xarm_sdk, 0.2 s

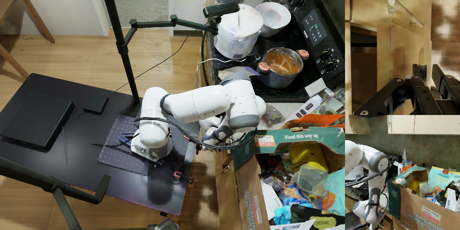R 347 145 241, 43 -18 -89, -90 -22 -38, 23. Camera 161 -354 1513, -12 47 -88, 97 24 0
arm.set_servo_cartesian([347.3, 144.9, 240.8, -156.6, -14.9, -82.5])
arm.set_gripper_position(222)

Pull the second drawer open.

arm.set_servo_cartesian([326.0, 142.1, 247.0, -159.4, -14.2, -82.2])
arm.set_gripper_position(217)
